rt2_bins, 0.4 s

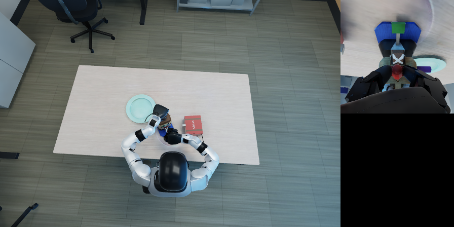R 271 26 122, 63 35 -70, -48 88 0, 16, tips -9 71 128, -8 93 127, -47 41 57. L 355 75 197, 0 -1 -100, 84 -54 1, 28, tips 3 66 123, 3 102 129, 45 46 56. Camera 65 16 1132, 32 1 -95, 8 -100 1

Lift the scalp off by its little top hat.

0 111 109 119 126 129 118 255 128 128 128 128 128 128 128 128 128 126 128 164 128 128 128 255 128 128 128 128 128 128 128 128 128
